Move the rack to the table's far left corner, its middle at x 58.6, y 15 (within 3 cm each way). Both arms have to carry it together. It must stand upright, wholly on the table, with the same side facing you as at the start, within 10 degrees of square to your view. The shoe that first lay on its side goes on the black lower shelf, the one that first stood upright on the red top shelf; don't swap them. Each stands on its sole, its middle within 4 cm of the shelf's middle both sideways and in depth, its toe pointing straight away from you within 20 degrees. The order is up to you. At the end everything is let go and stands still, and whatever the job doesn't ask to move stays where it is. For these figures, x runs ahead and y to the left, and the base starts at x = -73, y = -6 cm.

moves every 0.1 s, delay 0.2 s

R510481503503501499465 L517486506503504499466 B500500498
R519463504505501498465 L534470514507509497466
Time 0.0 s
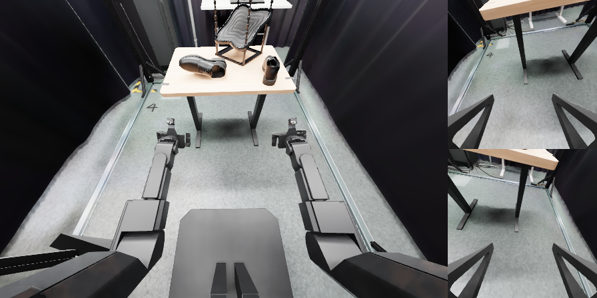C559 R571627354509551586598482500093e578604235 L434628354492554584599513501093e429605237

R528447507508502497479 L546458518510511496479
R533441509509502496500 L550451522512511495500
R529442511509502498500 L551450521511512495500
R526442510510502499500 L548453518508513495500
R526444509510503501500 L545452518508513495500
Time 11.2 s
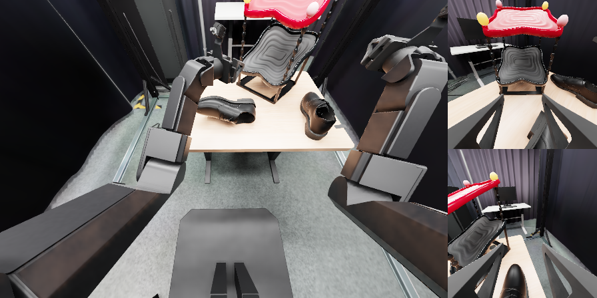C558 R618540368524502597597506476064e599590263 L511557380569515571572498430064e445587286

B520506501
B519506501
B519505502
B519505502
B519505501
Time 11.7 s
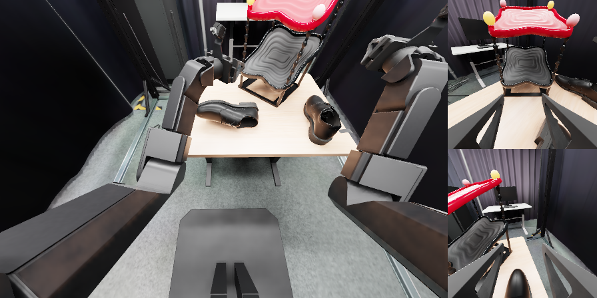C559 R619540367524502597597506476064e600591262 L512557379569515571572498431064e447587285

B520506501
B520506501
B520506501
B520506501
B520506501
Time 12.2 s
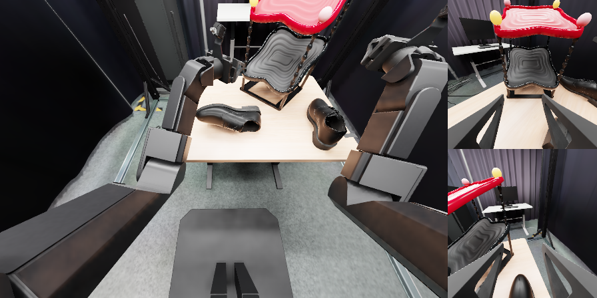C559 R618540367523502597597506477064e599590261 L511557378568515571572498431064e446587283

B520506501
B520506502
B520506501
B519506501
B519505501
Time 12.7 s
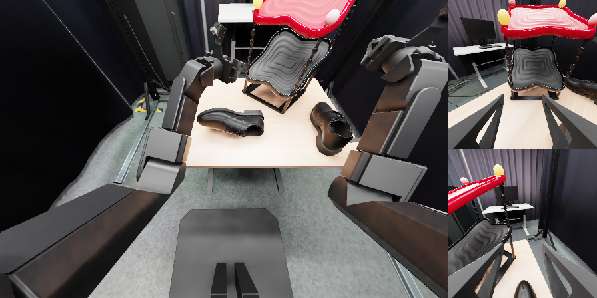C559 R616542370523502597597506477064e598592264 L509559380568515572573498431064e444589285

B519505501
B519505501
B520506502
B520506502
B520506501
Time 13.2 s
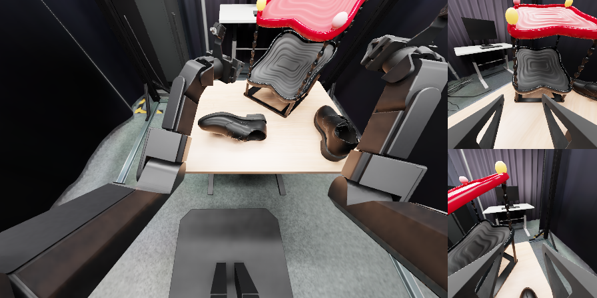C558 R618536370525502597597506475064e598587265 L511554383569515570571498430064e445583289

B520506501
B520506501
B520506501
B515504501
B510503501
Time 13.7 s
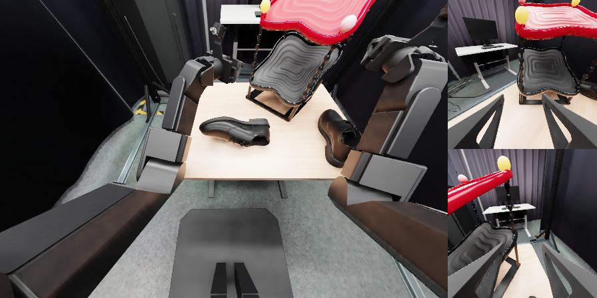C558 R619539370523502597597506477064e601589264 L512556381568515571572498431064e447586285

B505502501
hold
hold
hold
hold
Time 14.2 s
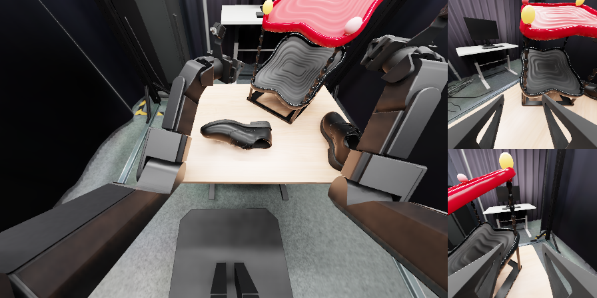C559 R614542369523502597597506477064e596590266 L507559380569515571572498431064e442587287

R498495514499497499500 L511498509500503500500
R497491528498494498500 L522495519501506500500
R498486537498494498500 L530492527501507500500
R501489523499497498500 L522493517500505500500
R500496523499497499500 L526500514499504501500
R499499529498496498500 L530503517499505500500e508474522
R500496535498496499500 L533503521499505501500e510467526
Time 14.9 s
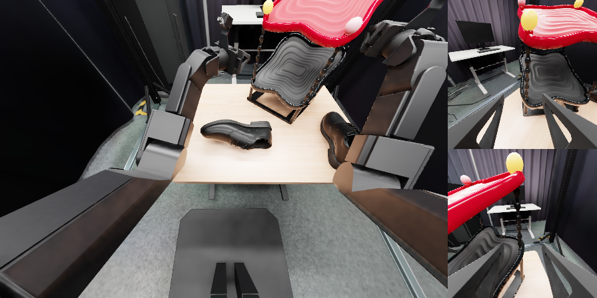C559 R613538380515503599599503484064e598585273 L514556388573513567567500426064e444579295

R502492523 L524496514500504502500
R504499518499499499500 L519501511499502502500
R502503518 L520505510
R502503519 L521508509
R502497515499499499500 L519501507500502501500
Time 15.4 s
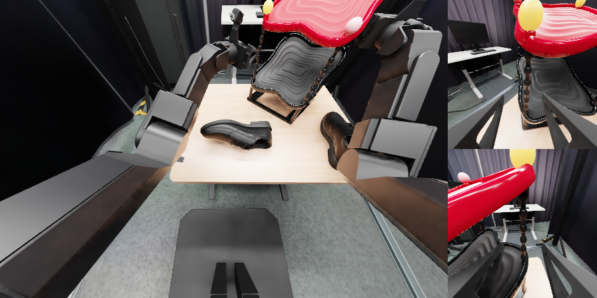C559 R612538392511504599599502489064e599578279 L523557397576514564564499423064e447569302

R500498512 L516500506e505482510
R502499510 L513502505e503484509
R502499509 L511502503
R502499509 L508501505
R501498508 L510500505
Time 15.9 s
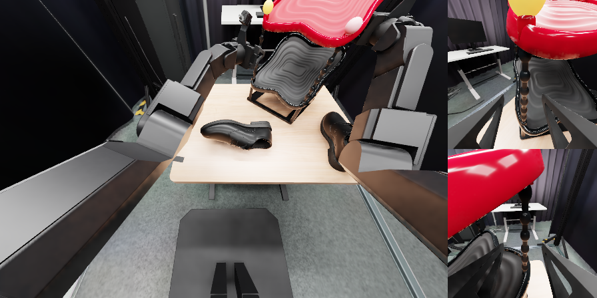C559 R613537398510505599599502490064e599575283 L528558400577514562563499422064e450563306

R500498508 L513499503500502501500
R500498505 L512498500
R499499503 L508499499
R499499501 L506500498
R499498501 L507500498
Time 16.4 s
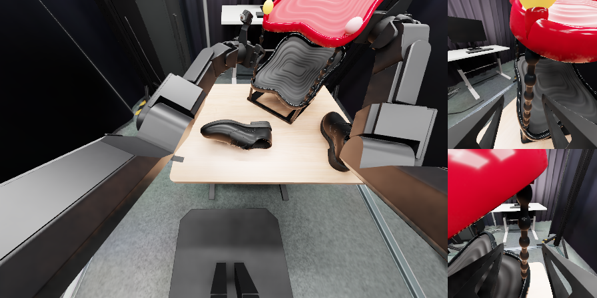C559 R613537400510505599599502490064e599573285 L530558402577514562563499422064e451560308

R499498501 L506500498
R499498501 L506500498
L506498498
L504498499
L502499500
hold
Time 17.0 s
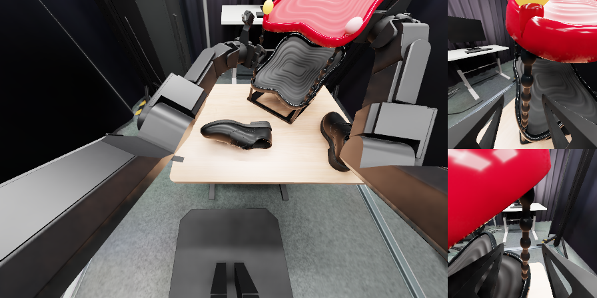C559 R613537400510505599599501490064e599573285 L531558401578515561562499422064e452560308

hold
hold
hold
R501500500500500500460 L500500500501500500460
R501500500500500500460 L500500500501500500460
R501500500500500500460 L500501500500500500460
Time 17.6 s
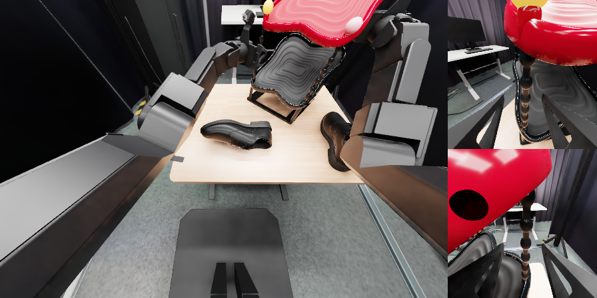C559 R613537400510505599600501490040e599572285 L531558401577514562562500422041e452560308

R500501500500500500470 L500501500500500500470
R499501500500499500486 L499500500500500500486
R498501500500499500488 L500500500500500500488
R499501500500500500488 L499500500500500500488
R499501500500500500488 L500500500500500500488
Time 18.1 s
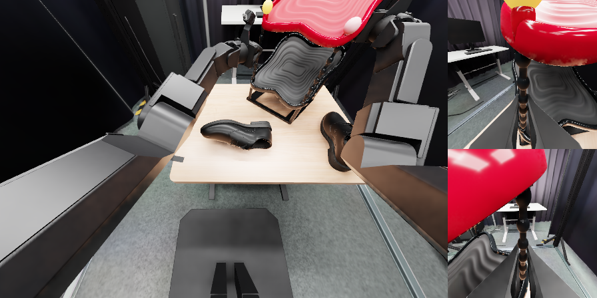C559 R613537400510505599600500490013e600572286 L531558401578514561562500421012e452560308

R492489502500498500490 L494489498500498500490
R487478504500497500490 L488478496
R476472507502495500490 L477473491501496498490
R466470509504492500490 L469471487503494497490
R458474510504491500490 L462473485505493496490
R457476510504491500490 L462479485505493496490
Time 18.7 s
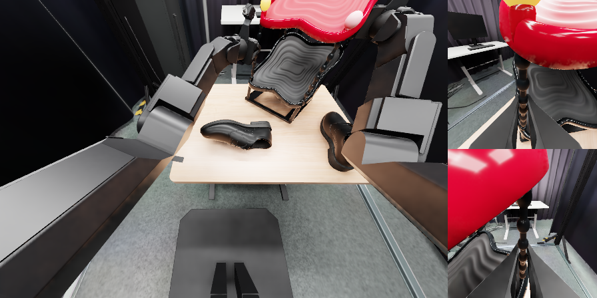C559 R606534403504509599600500496013e598570288 L524555398572520567568499427013e448565305

R462478508504492500490 L467480486504494496490e476517487
R462480508504492501490 L468481486504494497490e477514487
R461481508505492501490 L467480485505494498490
R460481509504492501490 L467482484505494498490
R458482509504491501490 L466483484505493497490
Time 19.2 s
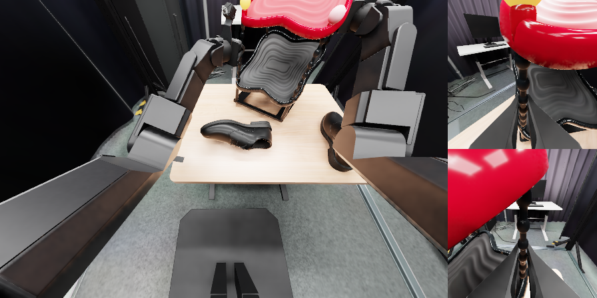C559 R589533408491509599600500509013e593568293 L508554393563520575577499436013e438575297

R458481509504491501490 L467481484505493498490
R458481509504491501490 L468481484505493498490
R456481509504491502490 L467481484505493498490
R456481509504491502490 L467482483505493498490
R456481508504491502490 L468482483505493498490
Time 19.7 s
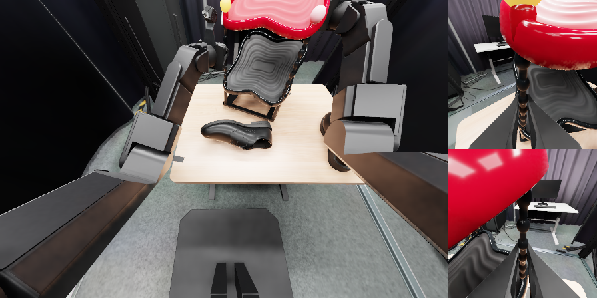C559 R571533412478510597598500522013e587566298 L493554387553520582584498446012e432582289

R457481508504490502490 L470482482505492498490
R456481508505490502490 L470482482506492498490
R458481507504491501490 L472483482505493498490
R456483507503490502490 L471483482505492499490
R455481507504490502490 L472482482505492499490
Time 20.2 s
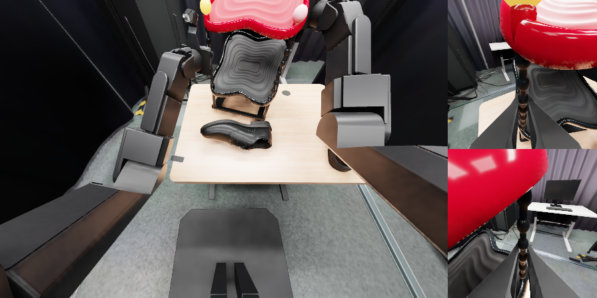C559 R554533416465509593594500535013e581562303 L480554381541520589591499458013e427587282

R456481506503490502490 L473483482505492499490
R454482506503490502490 L472484482505492499490
R453482506503490502490 L473484482505492499490
R453483506503490502490 L473485483505492499490
R453484505503490502490 L474487483505492499490
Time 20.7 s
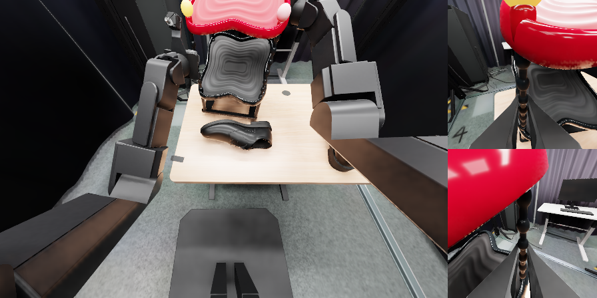C559 R538533420453509588588501547013e575557307 L469554375529520594596499471013e424591276

R455486504503491502490 L476489483504493499490
R460487503503492502490 L480489485504494499490
R466489502503493502490 L484492488504495500490
R472489501503494501490 L487494490505496499490
R475490500503495501490 L488495491504497499490
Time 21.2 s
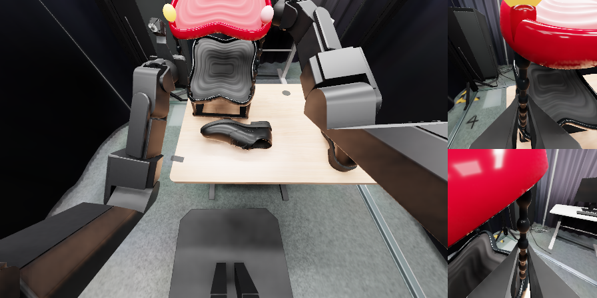C559 R522535423442508581582501558013e570550311 L459555370517519597598500483013e422594270

R479489499503496502490 L490493492504498499490
R483489499503497502490 L493492494504499500490
R485491498503497502490 L495495494504499500490
R487494498502498501490 L495496494504499499490
R487496498 L496498495503499499490
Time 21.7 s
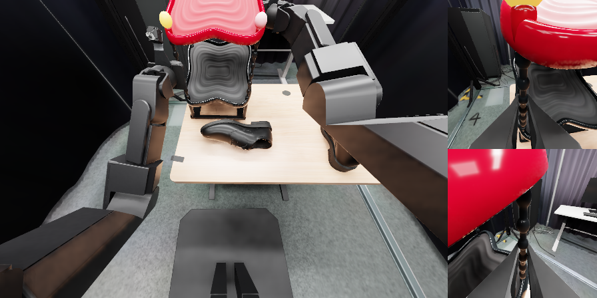C559 R519537423440507580580501560013e568548312 L458558369515518597599500485013e422596267

R487499498 L495500495
R487502498 L495501496
R488502498 L495501496
R488501498 L495501496
R489500498 L495501496
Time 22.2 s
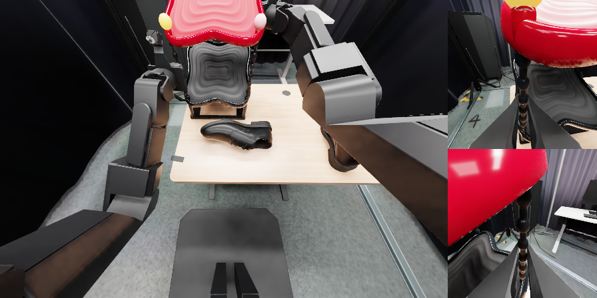C559 R518537423440506580580500560013e568548312 L457558368515516598599500485013e422597265

R489500497 L495501496
R488500497 L495501496
R490500498 L497501497
R492500498 L498501498
R494501499
R495500499
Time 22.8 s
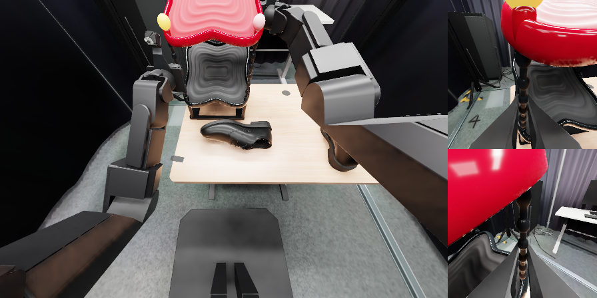C559 R516537423439506579579500561013e567548312 L456558367514515598599499486013e422597264

R496499499
R497500499
R497499499
R497499498500499501540 L500501499500500500540
R498500498500499501540 L500500498500500500540
R501500497501499501540 L500500497500500500540
R512503499500501500540 L500499497500500500540
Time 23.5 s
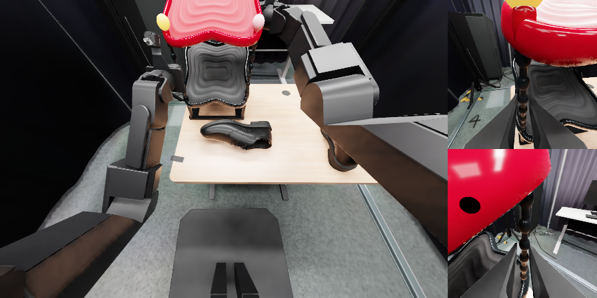C559 R512536422437505577578500563046e566550312 L456558367514515598599499486046e421598263

R525508490499503499526 L498498484500500500540
R533511479499503499513 L495497472500500501534
R540510476502503501500 L493496468501500501517
R544507477502505500500 L490495475501502502506
R542501475501506499500 L490496480500504503500
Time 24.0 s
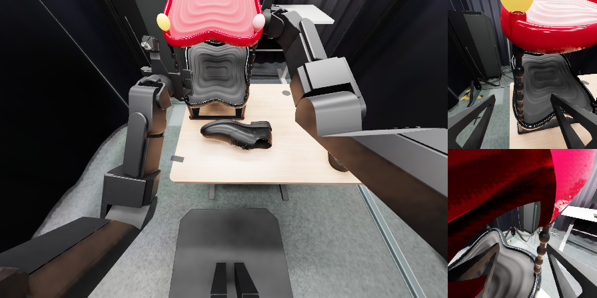C559 R515540414436506576576502564079e567559308 L456559358515516597599500485099e420599259

R538498471501506499500 L488498482500504504500
R530499482502505499500 L491499489
R531500482502505499500 L493500490499503502500
R534504477499506498500 L493500489498505503500
R540503470500507499500 L487500486499505505500
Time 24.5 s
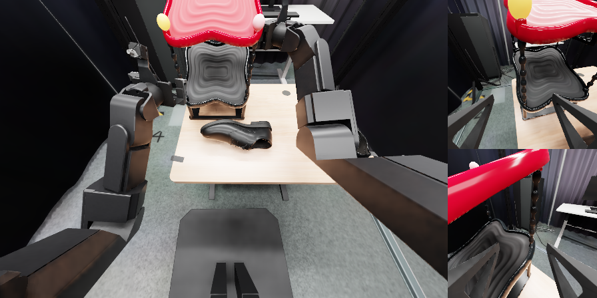C559 R524543403439508579579502561079e572574297 L454559351522519596597503477099e411598251

R540508469499508498500 L487503489498506505500
R538505469499508498500 L488504492497506506500
R535500468500507498500 L487503494497507506500
R528498480501506498500 L490501497499504504500
R528500480500506498500 L487505500498503504500
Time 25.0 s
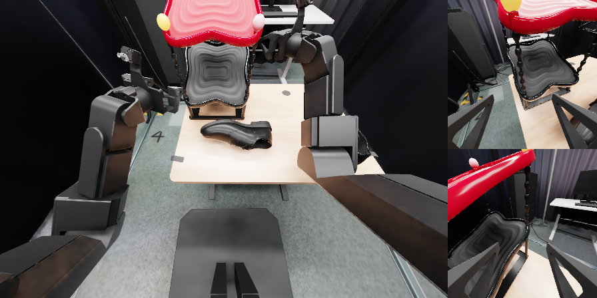C559 R535546389446512584584503554079e576585287 L451560345533525591593510464099e401593247

R531503475498507497500 L490507500497506505500
R536505467499508497500 L483509501496507507500
R528504479499506498500 L485507503497503504500
R526501479500506498500 L485506504497502504500
R528502475499507497500 L488506502496506505500
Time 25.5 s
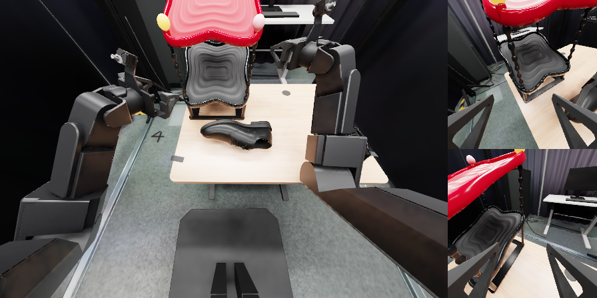C559 R544549378453516587588503547079e578592278 L447562343540532586587517453099e392586244

R534504467498508497500 L483507503496507507500
R527505479498506497500 L485504505498503505500
R525500479500506497500 L488502505498503504500
R528502474499507497500 L491502502497507505500
R533504466498508496500 L484503504497507507500
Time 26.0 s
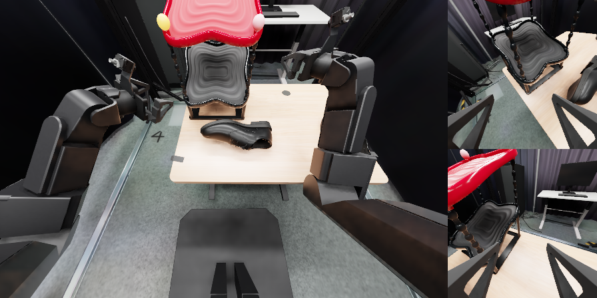C559 R552550366461519590592503539079e581597268 L444566341548540578578521441099e384578243

R526505478498506497500 L487502506498503504500
R523500479500506497500 L492505504497504503500
R526504474499507497500 L496506500496508505500
R531508466498508496500 L490506502495507507500
R532512466497508496500 L490505503495507506500
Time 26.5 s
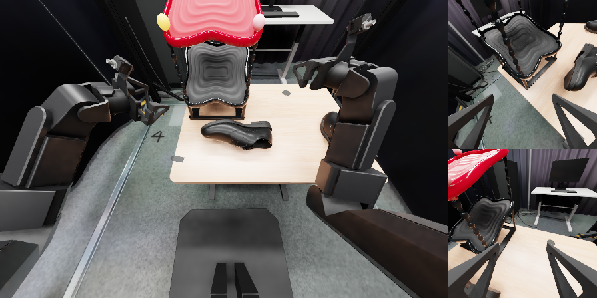C559 R559552356468522592595503532079e583600259 L442568340553547570568524431099e380572244

R531507468499508497500 L493507502495507506500
R529508468498508497500 L493507502494507506500
R529510468498508497500 L495506501494507506500
R528511468498507497500 L496506502495506506500
R528512468498507497500 L498506500494507506500
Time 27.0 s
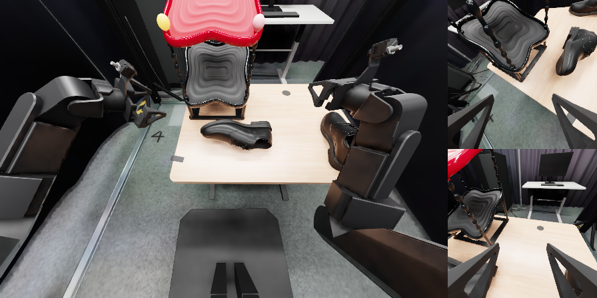C559 R570559341480528594598503520079e585604243 L440572338557559557554525420099e376565248

R528513469498508497500 L500507499493507506500
R527513469498508497500 L500505500494506506500
R526514470498507497500 L501506499494507505500
R525515470498507498500 L502506499493507505500
R525516470498507498500 L502506500493506506500
